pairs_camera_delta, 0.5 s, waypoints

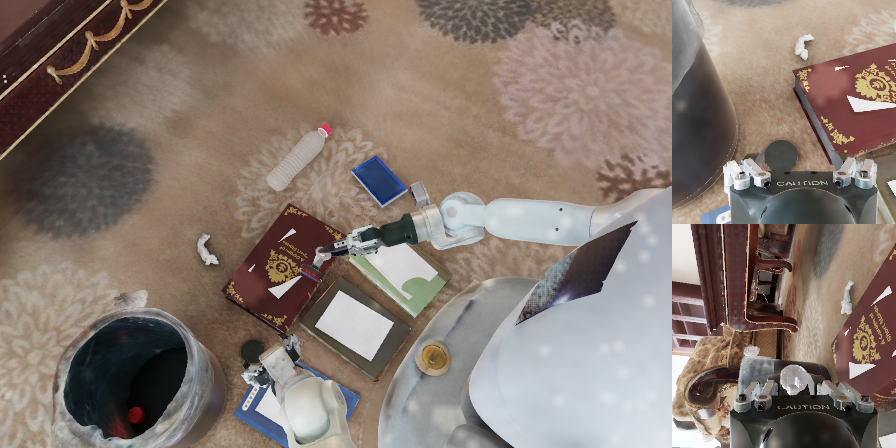R -23 59 986, -97 26 2, 10 31 95, 33. L -156 264 1013, -40 -10 91, 78 -56 28, 81. Camera 1100, 0 -45 -90

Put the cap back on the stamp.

R: position x=+9 y=-3 z=-7 rotation rx=-7.4 ry=+0.4 rz=+3.9 grip=-14 | L: position x=+1 y=+16 z=-9 rotation rx=+0.3 ry=-1.5 rz=-3.1 grip=+1
